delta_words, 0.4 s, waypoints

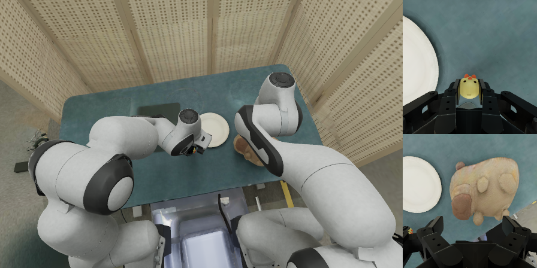R 211 799 393, -1 100 2, 89 1 -45, 85. L -59 989 386, -1 100 1, -47 0 -88, 25. Camera 1063, -1 90 43, 100 1 0

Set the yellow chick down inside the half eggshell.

R right 3 up 1 near 4 tipnear 1 tipright 1 open 1 L left 55 up 3 away 16 tipright 1 close 25
